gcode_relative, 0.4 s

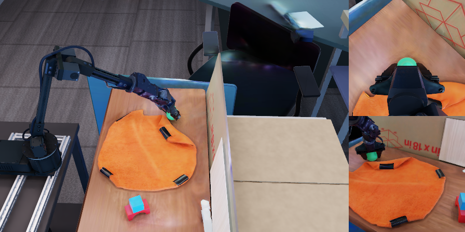R 366 187 23, 35 37 -86, 74 -68 0, 37. Camera 415 -656 838, -3 71 -70, 100 5 0

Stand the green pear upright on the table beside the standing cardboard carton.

G91 G1 X30.9 Y17.1 Z32.9 A0.2 B-0.4 C-0.1 S26.5
